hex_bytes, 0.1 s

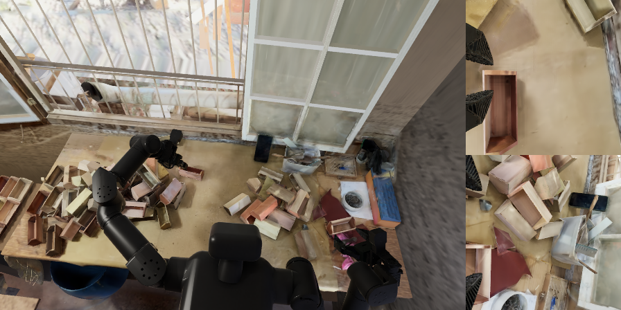R 482 1083 382, -23 59 78, 96 2 27, 95. L -238 1186 745, 10 94 32, 96 0 -28, 33. Camera 1272, 2 82 57, 100 -3 0

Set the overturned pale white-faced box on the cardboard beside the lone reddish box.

80080080080080080000078692B7AF7967F888F36F
